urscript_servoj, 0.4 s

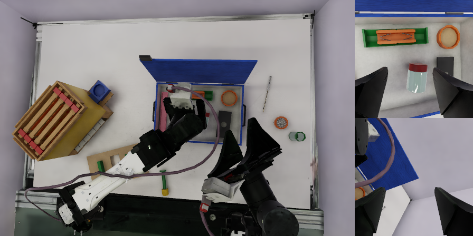R joints -2 52 61 -14 -33 -58, 326 -261 371, 87 48 -8, 34 -47 81, 80. L joints -54 135 128 -42 -25 -45, 395 -141 140, 70 -22 -69, -8 -97 22, 70. Camera 327 -194 896, 5 13 -99, 4 -99 -13
servoj([-0.0419, 0.9041, 1.0563, -0.2400, -0.5686, -1.0042]) # right
rq_move(55) # right
servoj([-0.9461, 2.3512, 2.2340, -0.7357, -0.4386, -0.7780]) # left
rq_move(81) # left

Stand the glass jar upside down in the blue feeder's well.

servoj([-0.0458, 0.9092, 1.0576, -0.2344, -0.5506, -1.0000]) # right
servoj([-0.9653, 2.4148, 2.2400, -0.6403, -0.3677, -0.7429]) # left
rq_move(79) # left
